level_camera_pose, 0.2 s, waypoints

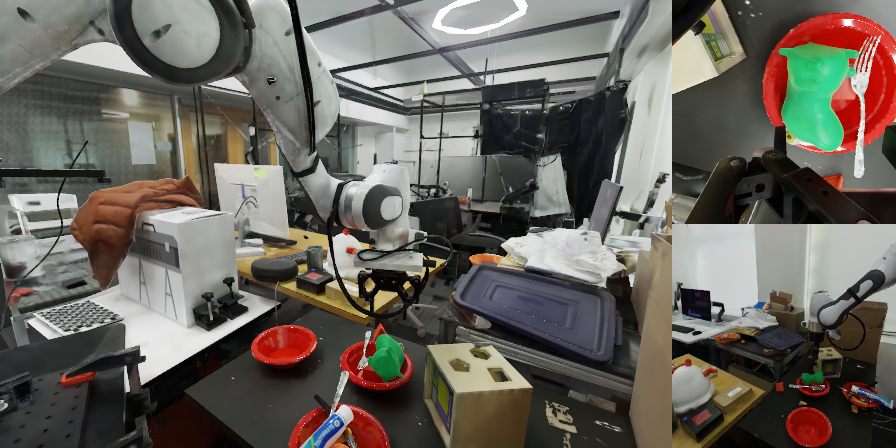R 121 354 649, 2 100 -1, -96 2 29, 72. Camera 533, 0 20 98, 100 1 0
R530588412502600499404502529072

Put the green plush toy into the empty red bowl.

R531590414500600500405500531071
